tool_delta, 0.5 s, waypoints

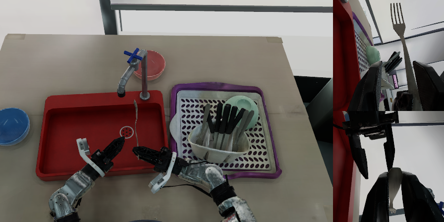R -42 731 322, -95 -14 29, 13 -99 -5, 14. L -89 745 357, 63 -9 77, 10 -97 -20, 35. Camera 885, 5 85 53, 100 -6 0

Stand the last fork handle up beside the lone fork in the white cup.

R481551469489488546486 L501503449498500500501
